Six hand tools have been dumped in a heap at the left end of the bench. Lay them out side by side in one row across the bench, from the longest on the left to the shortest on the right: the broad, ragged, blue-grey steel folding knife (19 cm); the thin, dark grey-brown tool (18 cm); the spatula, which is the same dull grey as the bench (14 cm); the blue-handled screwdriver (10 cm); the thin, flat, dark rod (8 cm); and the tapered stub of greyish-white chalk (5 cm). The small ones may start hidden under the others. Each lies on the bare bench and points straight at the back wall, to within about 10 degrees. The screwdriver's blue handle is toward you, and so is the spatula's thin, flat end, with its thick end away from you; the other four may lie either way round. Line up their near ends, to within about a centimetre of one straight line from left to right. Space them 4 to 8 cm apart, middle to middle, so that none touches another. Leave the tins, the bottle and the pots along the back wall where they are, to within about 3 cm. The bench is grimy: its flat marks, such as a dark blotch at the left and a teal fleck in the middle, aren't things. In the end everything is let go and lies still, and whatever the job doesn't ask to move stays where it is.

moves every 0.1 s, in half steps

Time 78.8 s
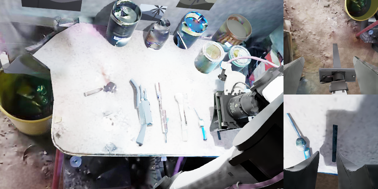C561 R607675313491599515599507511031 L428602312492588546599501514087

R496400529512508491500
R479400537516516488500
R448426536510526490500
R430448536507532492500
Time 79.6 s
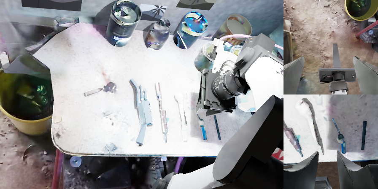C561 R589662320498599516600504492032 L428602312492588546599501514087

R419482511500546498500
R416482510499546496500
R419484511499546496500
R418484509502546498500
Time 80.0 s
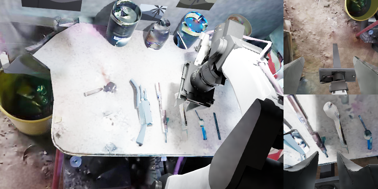C561 R575662322501599513597502475032 L428602312492588546599501514087

R419484511502546498500
R419484511502546498500
R417482516503546497500
R419482522503548497500
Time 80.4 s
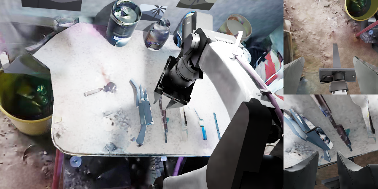C561 R560662322503600509591501459032 L428602312492588546599501514087

R420482527503546497500
R419482534505546497500
R417480534506546499500
R417480534506546499500
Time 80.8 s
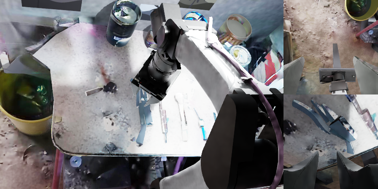C561 R547662324505600505583499444032 L428602312492588546599501514087

R417480534508546498500
R413482535508546500500
R415482533508544500500
R419486532506544501500
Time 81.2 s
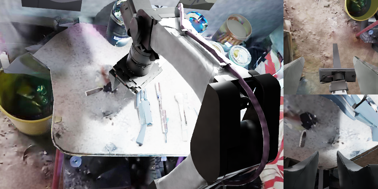C561 R533662326506600503571498430032 L428602312492588546599501514087

R427488530506542501500
R436490528506538501500
R448490525507532503500
R462496523507530503500
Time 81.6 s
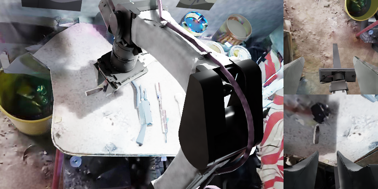C561 R525663328507600501559497419032 L428602312492588546599501514087

R469500519507528503500
R473504518507524503500
R475504516505522503500
R478504513505518503500
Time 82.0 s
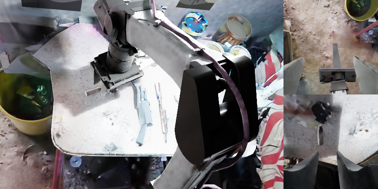C561 R523665329507600501549497413032 L428602312492588546599501514087

R484506510505516503500
R485508507505514503500
R490512502500512502500
R493510497500510500500
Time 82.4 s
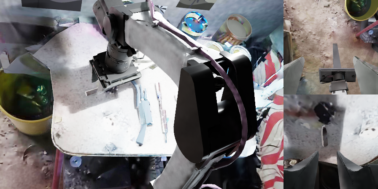C561 R522666330506600501543499410032 L428602312492588546599501514087

R494506499
R494500499
R494498499
R494498499
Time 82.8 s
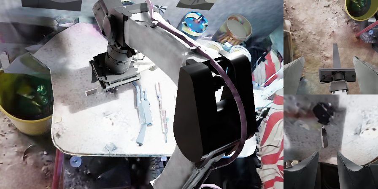C561 R522667330506600501542499409032 L428602312492588546599501514087

R494500499
R494498499
R494498499
R494500499
R494498499
R494498499
R494498499
R494498499
R492504500
R492512500
R494526499
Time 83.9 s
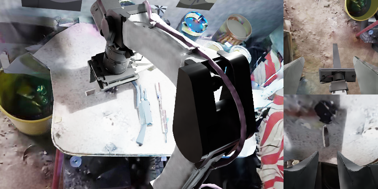C561 R521668330505600502541500409032 L428602312492588546599501514087

R495534497
R497534497
R497522497
R500518498
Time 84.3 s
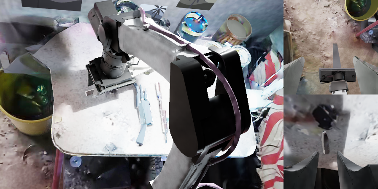C561 R520672330505600502541500409032 L428602312492588546599501514087

R500516500
R502520498
R502520498
R502518498
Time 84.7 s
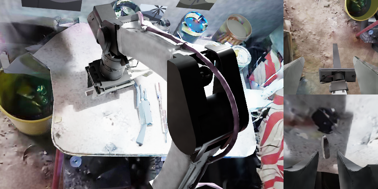C561 R520675330505600502541500409032 L428602312492588546599501514087

R502514500
R502512500
R502508500
R502506500
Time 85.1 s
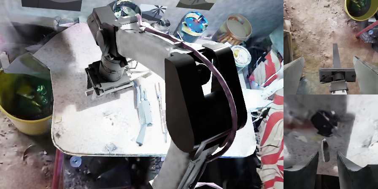C561 R520677330505600502541499409032 L428602312492588546599501514087

R502504500
hold
hold
R502502500500500500468
R502502500500500500468
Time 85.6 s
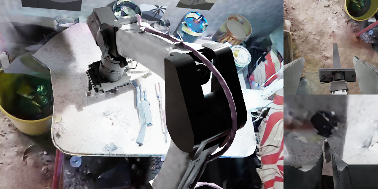C561 R520677330505600502541500409013 L428602312492588546599501514087

R502502500500500500486
R502502500500500500490
R502502500500500500490
R502502500500500500490
R502492500
R502484500
R502456500
R500430502
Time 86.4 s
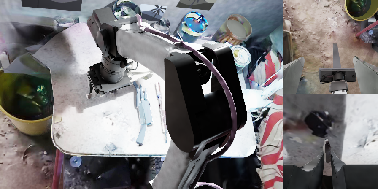C561 R521676327508600497541495409012 L428602312492588546599501514087

R509404512507492503490
R516388529516486507490
R542404524516476509490
R567430518514470507490
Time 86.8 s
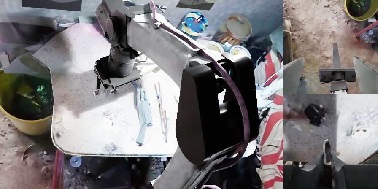C561 R526666328506600499546496411012 L428602312492588546599501514087

R575450508509468504490
R580466493507464503490
R586478483504462501490
R591482485504460501490
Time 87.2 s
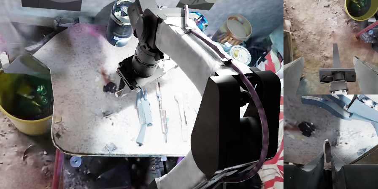C561 R539663326505600500557497418012 L428602312492588546599501514087

R566480492505466503490
R564480492507464503490
R572482491507464503490
R586484490507462503490
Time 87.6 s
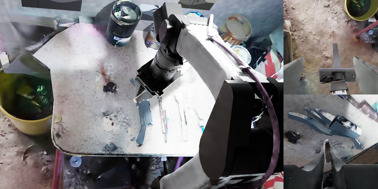C561 R550663324504600500568497427012 L428602312492588546599501514087

R566482492507468503490
R564484492507466503490
R570484491507464503490
R586484490509462502490
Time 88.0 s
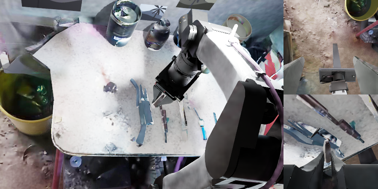C561 R562664323503600500577498436012 L428602312492588546599501514087

R566482492508468500490
R566482492508466500490
R572484493508464500490
R586486490506462501490
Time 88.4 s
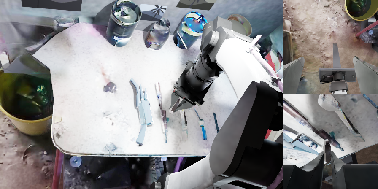C561 R573664321502600501584499446012 L428602312492588546599501514087

R564486492506466501490
R564486494506464501490
R573488497507464503490
R589490497506462501490
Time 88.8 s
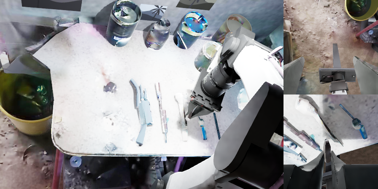C561 R584664317500600500591500458012 L428602312492588546599501514087

R571488505508468500490
R572486511510466500490
R580482511510464500490
R596484508510462500490
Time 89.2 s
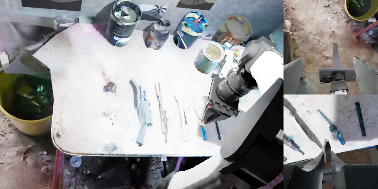C561 R595665315499600501595501470012 L428602312492588546599501514087

R575484508508468498490
R573486507508466498490
R579486508508464500490
R595488504508462500490
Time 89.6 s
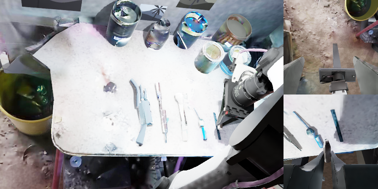C561 R607665314499600501599502484012 L428602312492588546599501514087

R573486507508470498490
R568494504508466498490
R568500504508464500490
R570504503506466501490
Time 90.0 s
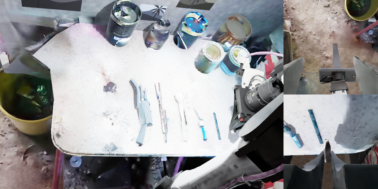C561 R617667312497600501600503497012 L428602312492588546599501514087

R555510507506470499490
R539514512508476498490
R534514513510482498490
R524510509508488500490
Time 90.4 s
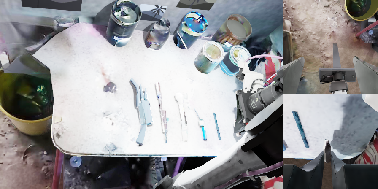C561 R622671312497600502600502508012 L428602312492588546599501514087

R515510505506492501490
R509510504504494501490
R504514501
R502518500
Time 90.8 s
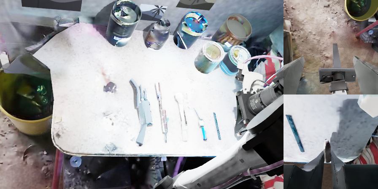C561 R624673313498600503599501510012 L428602312492588546599501514087

R502516498
R502512498
R502510500
R502506500
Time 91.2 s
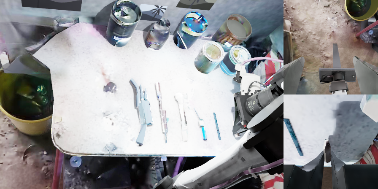C561 R624676313498600503599501511012 L428602312492588546599501514087

hold
hold
hold
hold
hold
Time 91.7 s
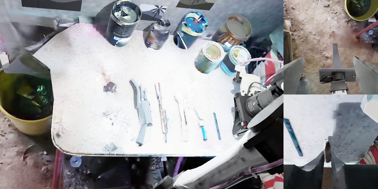C561 R624676313498600503599502511012 L428602312492588546599501514087

hold
hold
hold
hold
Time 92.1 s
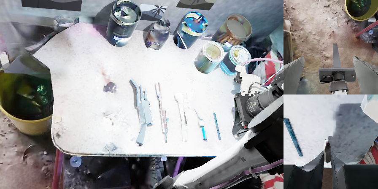C561 R624676313497600504599503511012 L428602312492588546599501514087

hold
R502498500500500500518
R502498500500500500518
R502498502500500500515
R500498502
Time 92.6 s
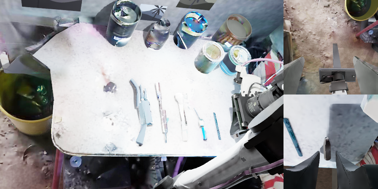C561 R624676313497600504599503511028 L428602312492588546599501514087

hold
R503498503
R503488503502500498506
R502476502502500498506
R503450503502500498510
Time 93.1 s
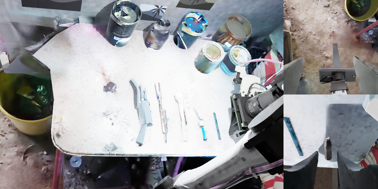C561 R623676312495600502599505511035 L428602312492588546599501514087

R506422507503500497507
R517390521510500492512
R522368528518500488509
R521360532526502488508
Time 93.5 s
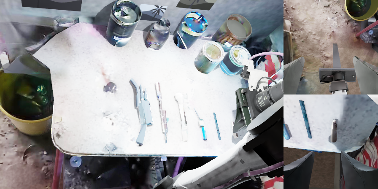C561 R622664312492600501599508511048 L428602312492588546599501514087

R518362535528502490500
R513388530527500490500
R510412527523500491500
R506440517517500492500
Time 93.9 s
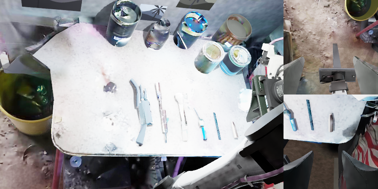C561 R623651315493599510599506511050 L428602312492588546599501514087

R507456513513500493500
R506462509509500492500
R506462509509500492500
R506464509508500490500
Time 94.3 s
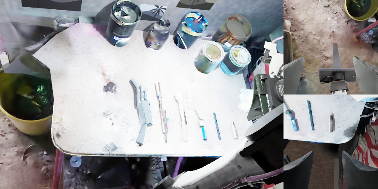C561 R623650315492599511599507511050 L428602312492588546599501514087

R506464509508500490500
R506466507508500490500
R506466507508500490500
R506466507509500492500
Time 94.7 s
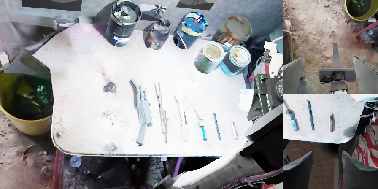C561 R623650315492599511599507511050 L428602312492588546599501514087

R506466507509500492500
R506466509508500490500
R506466507508500490500
R506466507508500490500
